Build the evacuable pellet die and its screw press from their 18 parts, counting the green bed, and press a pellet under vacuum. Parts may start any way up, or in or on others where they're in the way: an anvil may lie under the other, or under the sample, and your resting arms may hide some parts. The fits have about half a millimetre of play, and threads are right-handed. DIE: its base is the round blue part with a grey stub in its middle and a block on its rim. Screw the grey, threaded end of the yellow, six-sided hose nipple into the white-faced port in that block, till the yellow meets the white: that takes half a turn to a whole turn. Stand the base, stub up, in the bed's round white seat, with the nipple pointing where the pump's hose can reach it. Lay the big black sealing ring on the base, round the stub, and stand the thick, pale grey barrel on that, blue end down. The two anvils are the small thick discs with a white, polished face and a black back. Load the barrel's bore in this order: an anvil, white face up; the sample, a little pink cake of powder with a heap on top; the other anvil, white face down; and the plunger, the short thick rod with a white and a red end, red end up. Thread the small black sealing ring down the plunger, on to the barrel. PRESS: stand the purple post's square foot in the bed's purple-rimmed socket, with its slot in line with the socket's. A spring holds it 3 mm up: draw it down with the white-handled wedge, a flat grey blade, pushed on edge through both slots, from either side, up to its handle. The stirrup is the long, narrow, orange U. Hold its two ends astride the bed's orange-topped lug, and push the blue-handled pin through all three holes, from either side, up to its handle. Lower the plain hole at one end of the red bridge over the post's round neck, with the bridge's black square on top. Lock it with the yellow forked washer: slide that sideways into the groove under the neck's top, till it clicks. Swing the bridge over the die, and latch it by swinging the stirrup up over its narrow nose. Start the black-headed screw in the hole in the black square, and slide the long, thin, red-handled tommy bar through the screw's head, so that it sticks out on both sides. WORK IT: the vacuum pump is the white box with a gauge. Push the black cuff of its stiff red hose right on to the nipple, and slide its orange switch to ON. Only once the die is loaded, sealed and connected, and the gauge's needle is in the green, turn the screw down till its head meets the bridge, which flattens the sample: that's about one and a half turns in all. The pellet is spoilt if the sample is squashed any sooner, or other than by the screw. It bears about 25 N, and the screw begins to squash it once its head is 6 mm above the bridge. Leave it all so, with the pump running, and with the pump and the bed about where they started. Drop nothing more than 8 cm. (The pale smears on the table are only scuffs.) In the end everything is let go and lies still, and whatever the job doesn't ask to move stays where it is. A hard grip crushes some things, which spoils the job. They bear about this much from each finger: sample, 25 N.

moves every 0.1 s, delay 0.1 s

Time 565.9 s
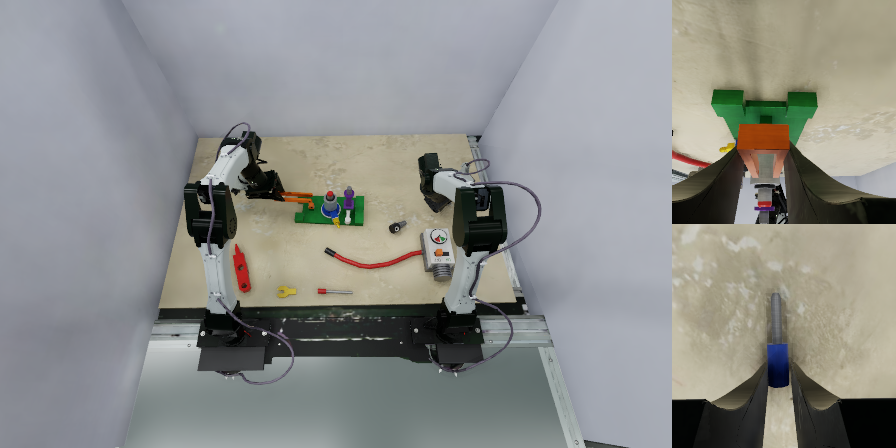C561 R587737399556579524542497409016 L450722402526597499506499600030

hold
hold
hold
hold
hold
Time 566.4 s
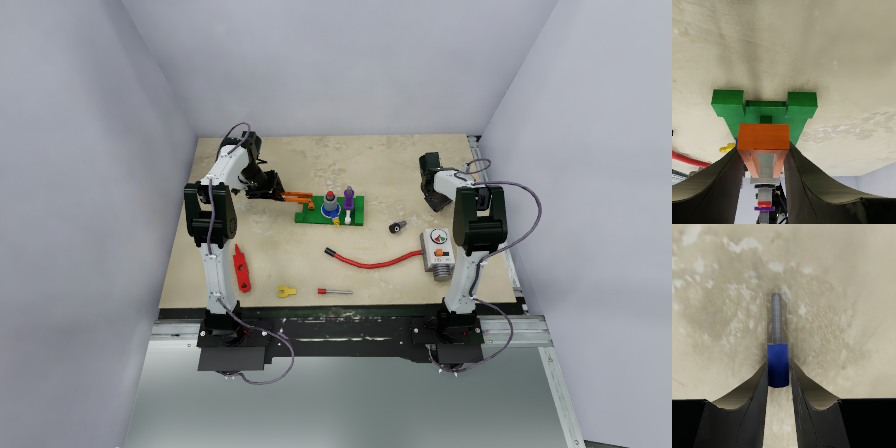C561 R587737399556580523542497409015 L450722402526597499506499600030

R499487500502499500490 L500493500503500500490
R499475500504498500490 L501487501507501499490
R493463494505497500490 L501492501506501499490
R486452488505495499490 L501497500505501499490
R486448485506494498490 L501498501505501499490
R480452477504493497490 L501499500504500499490
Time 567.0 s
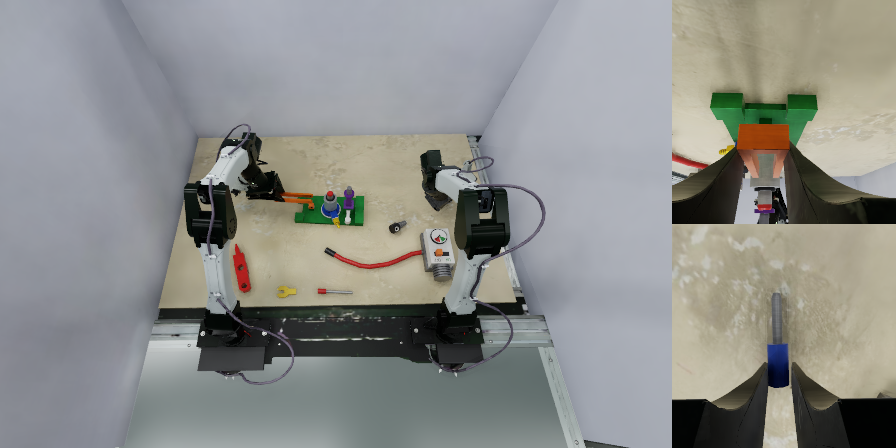C561 R585729399554580528544502410015 L450723402526596500506498600030

R476462468501492497490 L501499500504500499490
R475469461499491496490 L501499500503500499490
R483477468499493496490 L501497500503500500490
R479478473500492496490 L501497501
R474479479500491496490 L500499500
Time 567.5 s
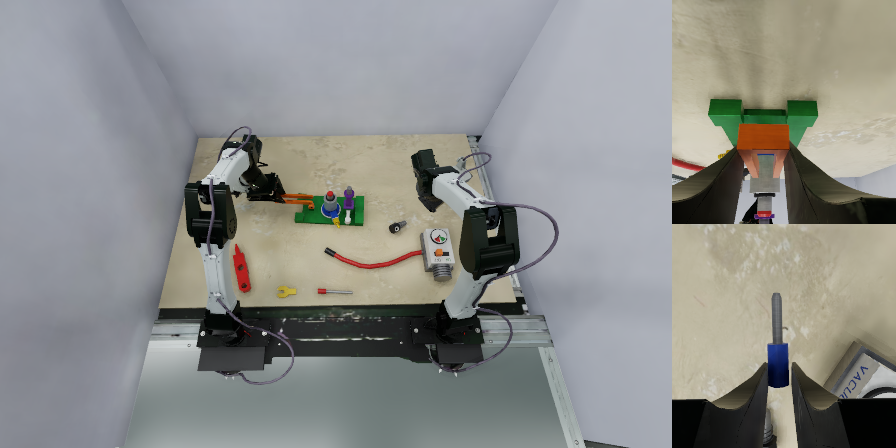C561 R575719390550580534553503415015 L450725402527596500506498600030

R466480477500488495490 L500500500
R475483480500491495490 L500500499
R476484486502491495490 L500501498
R475487491502491495490 L500501498501500500490
R467488495502488495490 L500502498
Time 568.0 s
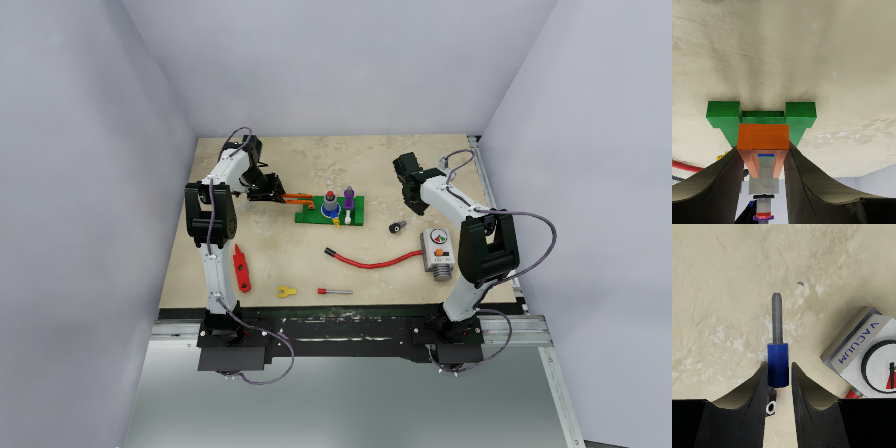C561 R562716386545580539565500424015 L450726402527596501506497600030

R473488497503490495490
R472488499504490495490
R471489501504490494490 L500502499
R463490501503487494490 L500503499
R471490501503489494490 L500502499
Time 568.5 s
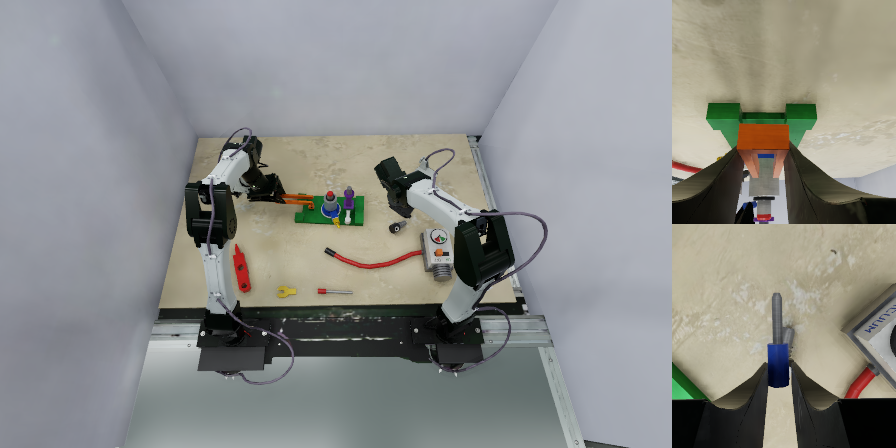C561 R547715384538580546576500435015 L450726402527596501506497600030

R472491499503490494490
R473490496504489493490
R465490495504487493490
R472490496504489493490
R473490495504489493490 L500497500
